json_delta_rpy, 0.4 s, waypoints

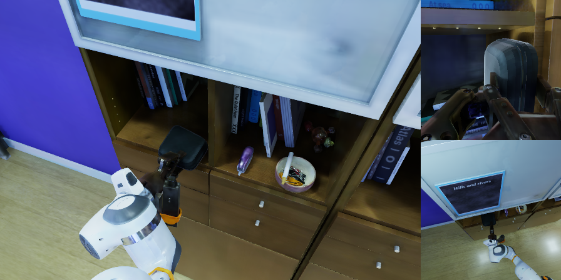R 737 249 45, 96 -20 -21, -21 4 -98, 46. Camera 238 -19 756, 63 23 -74, 33 -94 0

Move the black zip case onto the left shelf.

{"arm": {"position": {"x": 19.8, "y": 13.2, "z": -18.4}, "rotation": {"roll": 0.3, "pitch": -0.1, "yaw": 3.1}, "grip": 0.07}}
